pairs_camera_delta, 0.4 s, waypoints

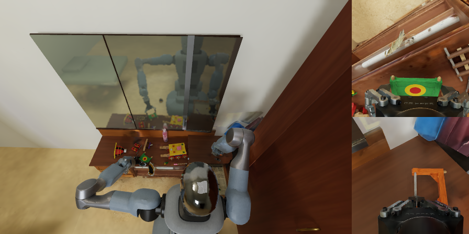R 389 307 1347, 22 23 95, 83 46 -31, 4. L -310 420 1360, 33 17 93, -83 -41 37, 100. Camera 1340, 0 -66 -75

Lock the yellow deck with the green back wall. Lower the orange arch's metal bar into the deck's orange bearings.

R: position x=-81 y=-31 z=-36 rotation rx=+1.6 ry=-14.3 rz=+16.3 grip=-4 | L: position x=+56 y=-31 z=-22 rotation rx=-9.7 ry=+1.0 rz=-18.9 grip=-41
